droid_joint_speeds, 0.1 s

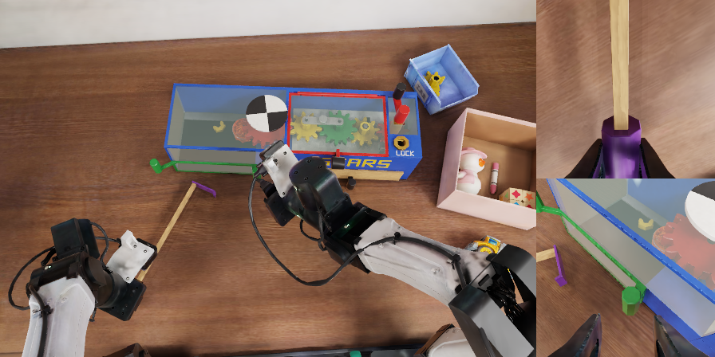R joints 38 91 41 16 -1 -2, 336 18 122, 63 53 -57, 64 -76 -1, 33. L joints 19 67 28 -50 4 48, 148 287 42, 5 -5 -100, -47 -88 3, 20. Camera 28 23 885, 37 -1 -93, -5 -100 -1

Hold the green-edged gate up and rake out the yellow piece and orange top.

[-0.01, 0.03, 0.00, 0.01, 0.00, 0.00, 0.66, -0.08, 0.01, -0.02, 0.03, 0.00, -0.07, 0.92]
